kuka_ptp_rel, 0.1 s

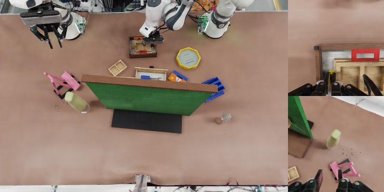R joints 43 -36 -11 -136 -25 116 22, 415 -360 430, 37 -8 -93, 30 -93 20, 31. L joints -76 13 2 -141 -2 156 -73, 146 70 53, 1 0 -100, 2 -100 0, 5. Camera 870 30 1042, -34 -1 -94, 0 100 -2

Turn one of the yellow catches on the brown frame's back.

R: GRIP(30.8)
L: PTP_REL {A1 -0.08, A2 0.07, A3 0.09, A4 -0.14, A5 -0.07, A6 0.20, A7 -0.31}
L: GRIP(19.8)
